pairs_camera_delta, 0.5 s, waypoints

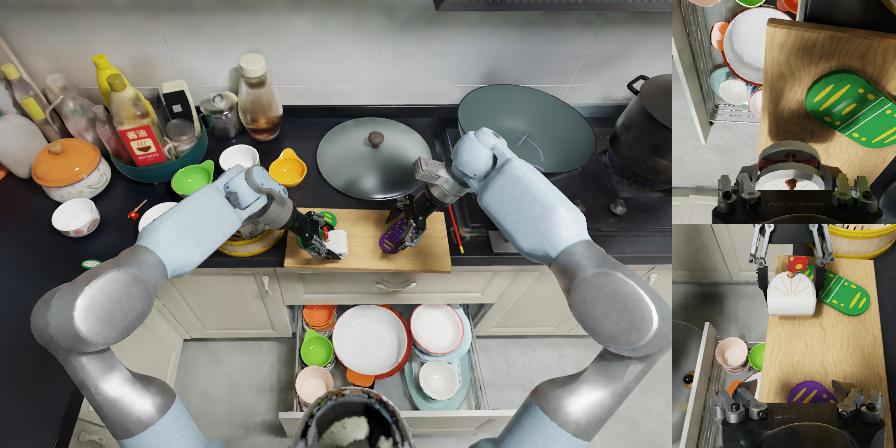R 127 30 961, -47 53 70, -5 -81 58, 82. L 3 55 984, 64 41 65, -7 -81 58, 66. Camera 891, 0 -58 -82

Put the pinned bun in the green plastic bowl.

R: position x=+1 y=+0 z=+1 rotation rx=+0.1 ry=+0.1 rz=+0.1 grip=+1 | L: position x=-169 y=-97 z=+23 rotation rx=+0.5 ry=-12.5 rz=-18.2 grip=-41
